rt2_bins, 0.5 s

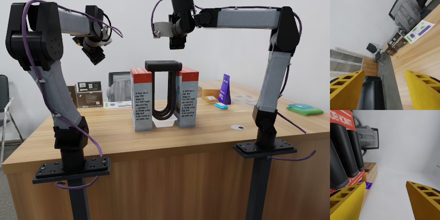R 297 -51 420, 99 1 -11, 11 2 99, 76. L 375 307 347, 90 28 -33, -11 -59 -80, 76. Camera -604 174 372, 93 -20 -30, -21 -98 0

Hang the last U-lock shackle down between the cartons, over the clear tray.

0 128 128 129 129 128 128 45 128 128 128 128 128 128 46
